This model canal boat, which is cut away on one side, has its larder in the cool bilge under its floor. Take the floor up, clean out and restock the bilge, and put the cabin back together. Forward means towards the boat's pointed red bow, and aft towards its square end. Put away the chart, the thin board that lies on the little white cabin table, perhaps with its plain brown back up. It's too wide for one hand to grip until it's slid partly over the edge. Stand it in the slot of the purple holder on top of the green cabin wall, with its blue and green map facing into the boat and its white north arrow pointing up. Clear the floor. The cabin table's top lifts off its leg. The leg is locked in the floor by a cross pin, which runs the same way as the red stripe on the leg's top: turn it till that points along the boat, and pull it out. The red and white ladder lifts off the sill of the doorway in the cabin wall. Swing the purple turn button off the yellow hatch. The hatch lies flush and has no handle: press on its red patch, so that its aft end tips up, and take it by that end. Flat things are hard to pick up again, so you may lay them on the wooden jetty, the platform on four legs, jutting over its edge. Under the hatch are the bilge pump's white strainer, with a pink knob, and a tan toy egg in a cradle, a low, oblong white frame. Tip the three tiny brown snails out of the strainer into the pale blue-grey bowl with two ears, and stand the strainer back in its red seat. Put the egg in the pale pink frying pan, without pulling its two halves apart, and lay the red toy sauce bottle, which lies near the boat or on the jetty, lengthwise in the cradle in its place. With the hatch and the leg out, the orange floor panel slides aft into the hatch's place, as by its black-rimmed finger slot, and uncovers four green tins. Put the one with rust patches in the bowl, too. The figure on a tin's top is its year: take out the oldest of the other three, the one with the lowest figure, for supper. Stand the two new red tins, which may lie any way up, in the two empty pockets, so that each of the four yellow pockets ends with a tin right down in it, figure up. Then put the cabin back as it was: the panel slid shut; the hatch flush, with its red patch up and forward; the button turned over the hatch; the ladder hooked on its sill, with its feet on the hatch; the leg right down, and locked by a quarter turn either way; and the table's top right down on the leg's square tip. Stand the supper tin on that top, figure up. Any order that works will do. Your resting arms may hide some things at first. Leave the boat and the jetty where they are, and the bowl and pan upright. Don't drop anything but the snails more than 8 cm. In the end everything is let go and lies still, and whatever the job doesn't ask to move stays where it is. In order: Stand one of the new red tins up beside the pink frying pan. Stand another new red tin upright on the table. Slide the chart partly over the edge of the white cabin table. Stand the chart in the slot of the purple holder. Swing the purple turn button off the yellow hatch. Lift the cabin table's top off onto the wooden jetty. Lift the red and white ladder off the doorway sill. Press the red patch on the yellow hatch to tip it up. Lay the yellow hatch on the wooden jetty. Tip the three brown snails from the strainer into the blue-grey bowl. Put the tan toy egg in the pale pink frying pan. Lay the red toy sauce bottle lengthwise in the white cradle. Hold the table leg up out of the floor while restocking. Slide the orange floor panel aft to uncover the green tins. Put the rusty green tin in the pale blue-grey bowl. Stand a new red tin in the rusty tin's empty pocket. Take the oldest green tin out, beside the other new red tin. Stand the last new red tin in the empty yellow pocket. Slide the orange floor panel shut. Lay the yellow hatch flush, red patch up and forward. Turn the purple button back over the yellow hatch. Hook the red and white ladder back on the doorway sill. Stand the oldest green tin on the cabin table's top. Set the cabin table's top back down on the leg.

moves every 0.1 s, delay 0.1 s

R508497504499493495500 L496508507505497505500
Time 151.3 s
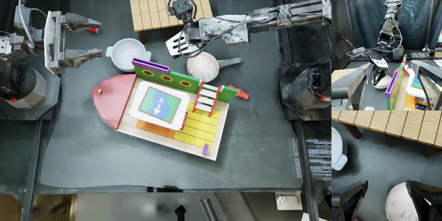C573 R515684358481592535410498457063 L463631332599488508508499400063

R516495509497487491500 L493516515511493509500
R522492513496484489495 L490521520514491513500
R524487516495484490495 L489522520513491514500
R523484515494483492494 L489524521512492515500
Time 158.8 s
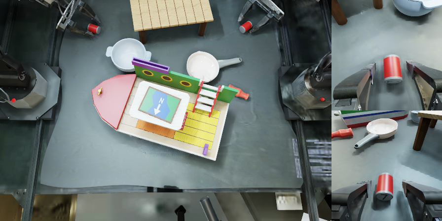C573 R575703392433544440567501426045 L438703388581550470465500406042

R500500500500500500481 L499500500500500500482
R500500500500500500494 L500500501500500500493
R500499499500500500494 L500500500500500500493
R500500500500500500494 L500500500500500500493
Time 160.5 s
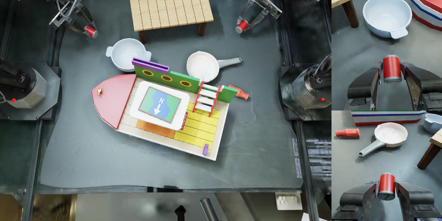C573 R568695386442554439578514439025 L440688373567561458454489412025

R485491488513490502500 L506477464506512510490
R485491488514489501500 L505478464507512509490
R486492489513491501500 L505481468507511508490
R486492488514490501500 L505483467507512509490
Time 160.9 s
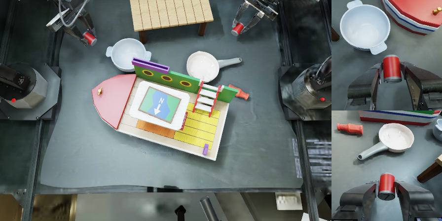C573 R563693381449562441584523452025 L442680361553571454444488418025

R485492488515489502500 L505484464507513510490
R487492490513491502500 L504487470506512508490
R485492489513490502500 L504490469506513508490
R484492488515489501500 L505490468506514508490
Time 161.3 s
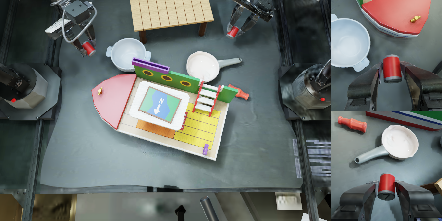C573 R559691376455570445589532467025 L443676348537579451435485426025

R487493490512491501500 L506491475505511506490
R485493489514490501500 L507492474506513506490
R483494489516489501500 L507493472507514508490
R486495493512492501500 L508494478506512506490
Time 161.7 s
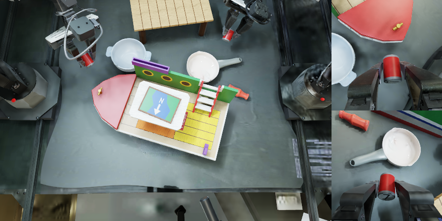C573 R554689372461578451592536484025 L443675337520585451426480435025

R484495492512491502500 L508495477507512506490
R483496494515489502500 L508495474508513507490
R477496491518486503500 L509496465509518508490
R474497490519485503500 L510497461510519508490
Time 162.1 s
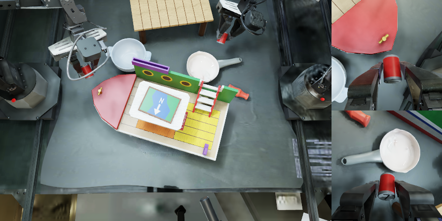C573 R548688368465585459592539502025 L444674327503589455419476447025

R474499492519486503500 L510497462512518507490
R474499495519486503500 L511497461513517506490
R481498499513491502500 L510497474509511503490
R479498501513491503500 L510499474510510503490
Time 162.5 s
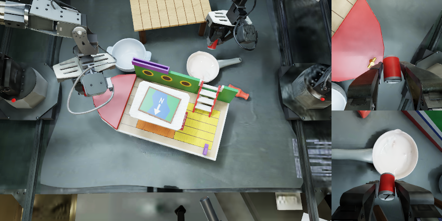C573 R540688363470591471589538526025 L445674313484593468412472461025

R474498503515490504500 L512500471512510503490
R477497503513492504500 L510500473509510502490
R475499502513491503500 L510502470511510501490
R473501504515490503500 L513505469514508502490
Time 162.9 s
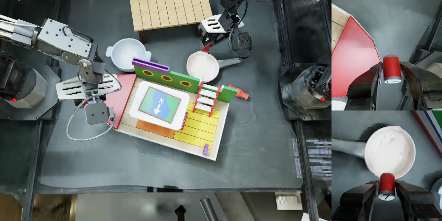C573 R535689362470594481584535542025 L447675304476595482410471468025

R476502504512492503500 L511504472512507501490
R475502503513491503500 L511507470513507500490
R472504504515490503500 L513510469516505499490
R476502503512492503500 L511509473512505499490
